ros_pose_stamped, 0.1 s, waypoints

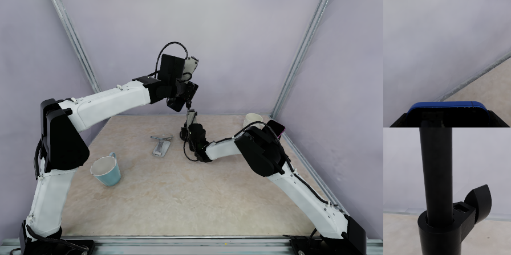R 539 18 103, 99 17 0, 17 -99 0, 16. L 523 27 321, 92 -25 -31, -36 -86 -37, 71. Camera -84 1 575, 77 0 -64, 0 -100 0
right_pose: {position: {x: 0.5386, y: 0.0175, z: 0.1026}, orientation: {x: -0.704, y: -0.061, z: -0.705, w: 0.060}}
right_gripper: {position: 0.0156}
left_pose: {position: {x: 0.5226, y: 0.0274, z: 0.3210}, orientation: {x: -0.764, y: 0.262, z: -0.588, w: 0.038}}
left_gripper: {position: 0.0714}

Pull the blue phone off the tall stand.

right_pose: {position: {x: 0.5386, y: 0.0175, z: 0.1026}, orientation: {x: -0.703, y: -0.062, z: -0.706, w: 0.060}}
right_gripper: {position: 0.0000}
left_pose: {position: {x: 0.5228, y: 0.0290, z: 0.3238}, orientation: {x: -0.763, y: 0.253, z: -0.593, w: 0.041}}
left_gripper: {position: 0.0306}
